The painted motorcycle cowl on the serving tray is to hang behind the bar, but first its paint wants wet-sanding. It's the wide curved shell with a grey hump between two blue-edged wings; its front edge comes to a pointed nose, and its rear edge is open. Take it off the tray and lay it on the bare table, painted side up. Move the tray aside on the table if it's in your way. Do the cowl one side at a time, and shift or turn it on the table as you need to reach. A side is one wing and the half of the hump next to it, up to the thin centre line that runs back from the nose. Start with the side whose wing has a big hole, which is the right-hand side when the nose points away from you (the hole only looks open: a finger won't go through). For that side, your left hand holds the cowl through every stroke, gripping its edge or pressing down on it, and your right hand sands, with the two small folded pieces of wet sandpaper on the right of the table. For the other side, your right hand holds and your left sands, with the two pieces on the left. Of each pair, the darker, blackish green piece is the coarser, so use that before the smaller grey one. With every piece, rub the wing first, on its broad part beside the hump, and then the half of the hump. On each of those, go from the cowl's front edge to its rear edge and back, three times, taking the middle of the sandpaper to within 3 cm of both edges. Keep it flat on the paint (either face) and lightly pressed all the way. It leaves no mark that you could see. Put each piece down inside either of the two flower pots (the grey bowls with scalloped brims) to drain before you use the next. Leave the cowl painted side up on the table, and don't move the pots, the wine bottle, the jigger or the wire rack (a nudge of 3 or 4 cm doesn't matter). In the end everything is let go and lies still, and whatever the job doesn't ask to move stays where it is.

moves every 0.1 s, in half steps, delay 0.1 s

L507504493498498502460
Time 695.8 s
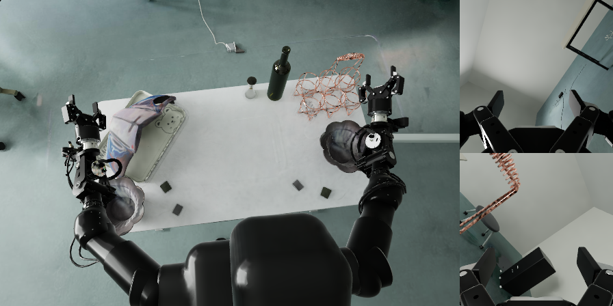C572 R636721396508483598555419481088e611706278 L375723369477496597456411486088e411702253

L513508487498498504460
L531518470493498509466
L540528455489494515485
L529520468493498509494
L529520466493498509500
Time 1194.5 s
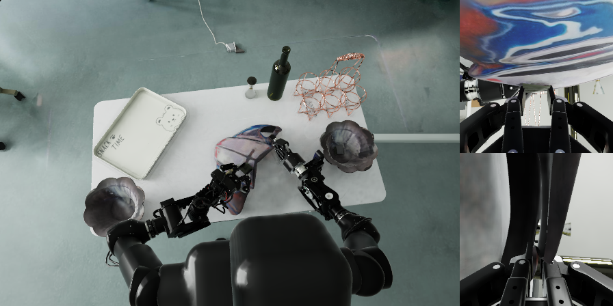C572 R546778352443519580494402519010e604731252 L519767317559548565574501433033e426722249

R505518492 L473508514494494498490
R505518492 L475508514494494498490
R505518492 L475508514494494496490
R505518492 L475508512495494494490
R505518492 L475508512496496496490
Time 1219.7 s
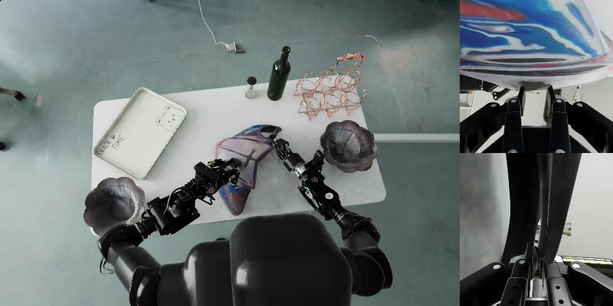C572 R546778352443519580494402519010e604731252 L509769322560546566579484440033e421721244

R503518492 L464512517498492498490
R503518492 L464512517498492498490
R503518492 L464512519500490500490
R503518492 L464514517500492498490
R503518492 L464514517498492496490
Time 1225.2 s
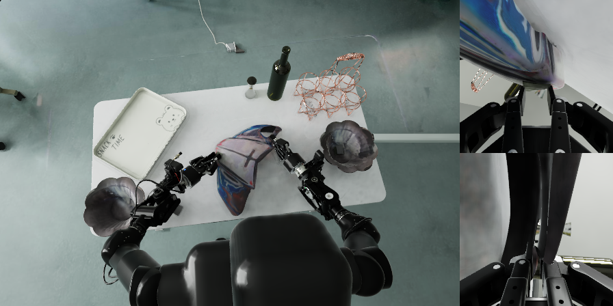C572 R546778352443519580494402519010e604731252 L491776332566530569570442459033e423724240

R503518492 L521484490509506517490
R503518492 L521484490510506519490
R503518492 L525484488510506519490
R503518492 L525484488509506517490
R503518492 L525486488505508514490
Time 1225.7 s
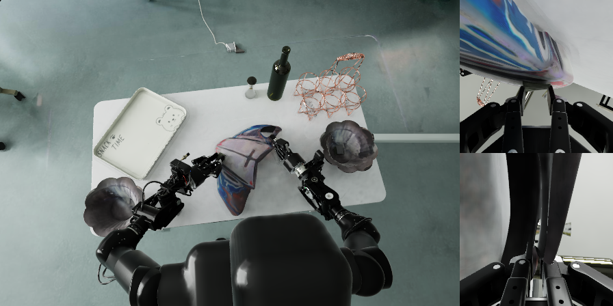C572 R546778352443519580494402519010e604731252 L494774330563536569577457453033e420721240

R503518492 L523488488505508514490
R503518492 L521490490505506512490
R503518492 L521490490503506510490
R503518492 L521490490501506508490
R503518492 L521490490501506506490
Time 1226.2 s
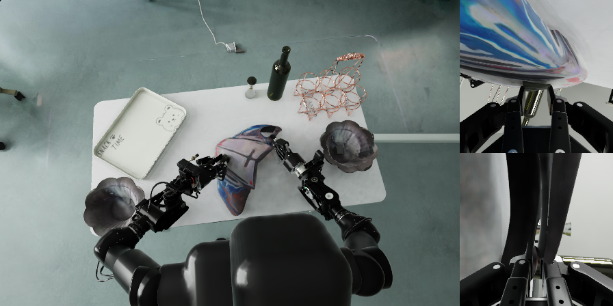C572 R546778352443519580494402519010e604731252 L499772327562541567579468447033e419720241

R503518492 L521492490501504506490
R503518492 L521492490501504506490
R503518492 L523492490502506504490
R503518492 L523492490502506504490
R503518492 L523492490502506504490
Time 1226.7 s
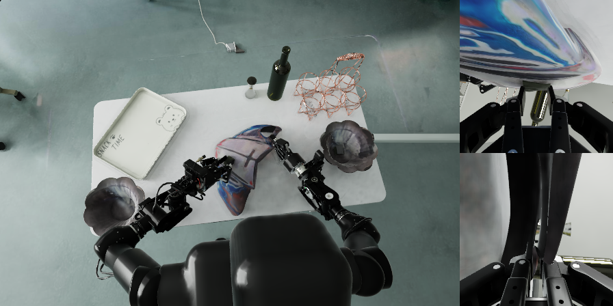C572 R546778352443519580494402519010e604731252 L503771325561544566579473444033e419720243

R503518492 L525492488502506502490
R503518492 L523492490502504504490
R503518492 L523492490501504506490
R503518492 L525492486502506504490
R503518492 L523494488504506504490
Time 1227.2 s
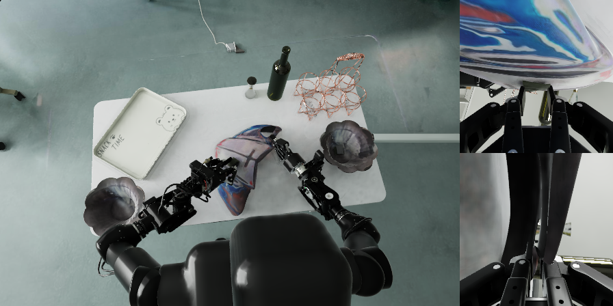C572 R546778352443519580494402519010e604731252 L508769323562546564577478441033e420720244

R503518492 L519494490504504504490
R503518492 L521494490504504504490
R503518492 L523494490504504504490
R503518492 L523494490505504506490
R503518492 L523494488505506506490
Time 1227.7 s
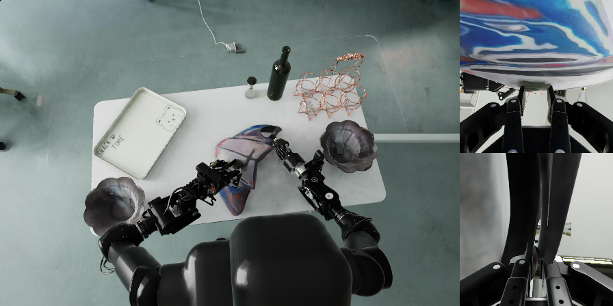C572 R546778352443519580494402519010e604731252 L512768320562547564576484438033e422721245

R503518492 L523494488506506504490
R503518492 L519496492506504504490
R503518492 L521496490506502504490
R503518492 L521496490504504504490
R503518492 L523496488504504502490
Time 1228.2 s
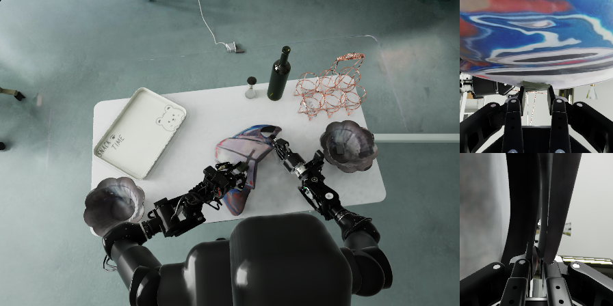C572 R546778352443519580494402519010e604731252 L517768318561547564575492434033e424722246

R503518492 L519496490504504504490
R503518492 L521496490502504504490
R503518492 L519496492501504506490
R503518492 L517496491501504506490
R503518492 L515498493502504504490
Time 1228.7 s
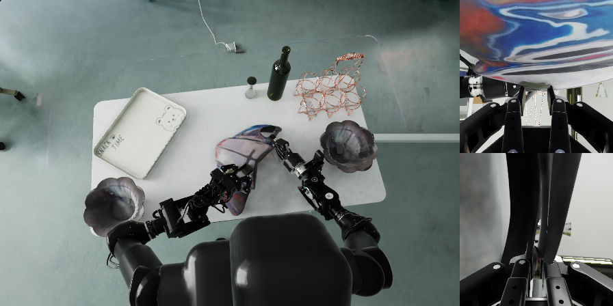C572 R546778352443519580494402519010e604731252 L521767315561548563573497431033e426723248

R503518492 L512500495505502508490
R503518492 L510500495509500515490
R503518492 L512500495508500519490
R503518492 L513502493508500519490
R503518492 L510502495503502510490
